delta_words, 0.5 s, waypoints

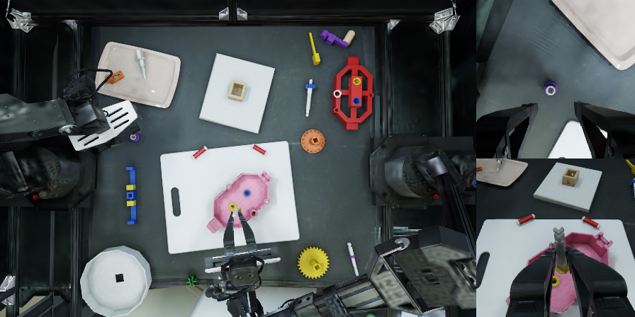R 1 559 -112, -14 41 90, 99 0 15, 9. L -272 630 78, 5 100 1, 87 -5 49, 45. Camera 701, 1 100 3, 100 -1 0

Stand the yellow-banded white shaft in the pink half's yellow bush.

R left 7 down 4 near 4 tipaway 4 ccw 1 tipleft 1 close 9 L left 10 down 13 near 2 tipnear 1 tipleft 3 open 1
